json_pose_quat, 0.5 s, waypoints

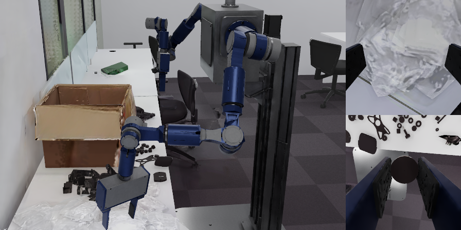R 304 -289 313, 6 12 -99, 3 -99 -12, 26. L 508 509 127, 15 -22 -96, -85 -53 -1, 86. Base. Camera 459 1604 867, -10 -93 -34, -99 11 0
{"right": {"position": [0.304, -0.289, 0.313], "rotation": [0.058, -0.998, -0.015, -0.031], "gripper": 0.026}, "left": {"position": [0.508, 0.509, 0.127], "rotation": [0.062, 0.866, -0.481, 0.120], "gripper": 0.086}, "base": [0.000, 0.000, 0.000]}

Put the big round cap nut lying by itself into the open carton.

{"right": {"position": [0.486, -0.239, 0.378], "rotation": [0.114, -0.982, 0.004, -0.149], "gripper": 0.015}}
